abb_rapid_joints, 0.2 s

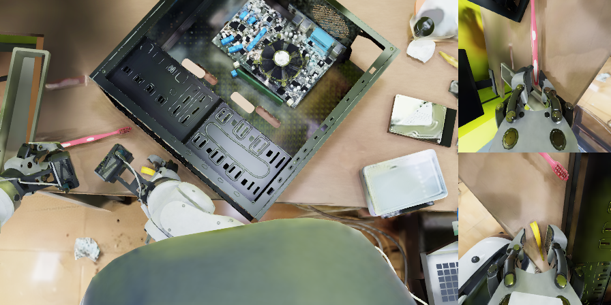R joints -71 -99 39 -65 -95 10 49, 361 132 15, 46 28 -84, 68 -72 14, 39. L joints 75 -44 -54 -71 118 -14 17, 431 319 35, 61 -43 -67, -76 -7 -64, 9. Camera 184 -6 1103, 18 -2 -98, -13 -99 0
T_ROB_R: MoveAbsJ [-71.1,-99.3,39.3,-65.0,-95.2,9.8,48.7], vmax, fine, tool0;
T_ROB_R: g_MoveTo 39.4;
T_ROB_L: MoveAbsJ [75.2,-44.3,-53.7,-70.5,118.1,-14.3,16.6], vmax, fine, tool0;
T_ROB_L: g_MoveTo 9.3;

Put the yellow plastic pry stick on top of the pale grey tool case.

T_ROB_R: MoveAbsJ [-71.1,-99.3,39.3,-64.8,-95.2,9.8,48.7], vmax, fine, tool0;
T_ROB_R: g_MoveTo 37.8;
T_ROB_L: g_MoveTo 0.0;
